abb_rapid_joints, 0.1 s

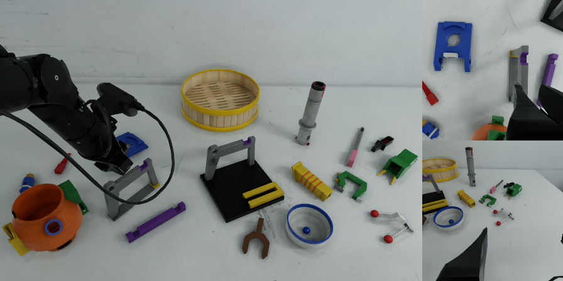R joints -7 1 0 -3 23 0, 172 -321 139, 93 -11 -35, -9 -99 5, 100. L joints -11 100 -74 -12 49 34, 388 180 119, 27 -22 -94, -64 -77 -1, 27. Camera 14 19 515, 74 -1 -67, 0 -100 1
T_ROB_R: MoveAbsJ [-6.5,0.9,0.1,-3.1,23.5,-0.1], vmax, fine, tool0;
T_ROB_R: g_MoveTo 99.8;
T_ROB_L: MoveAbsJ [-11.4,100.5,-74.1,-12.4,49.4,34.4], vmax, fine, tool0;
T_ROB_L: g_MoveTo 26.9;

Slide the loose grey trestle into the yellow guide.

T_ROB_L: MoveAbsJ [-11.8,101.5,-73.6,-12.8,47.9,34.6], vmax, fine, tool0;
T_ROB_L: g_MoveTo 26.1;
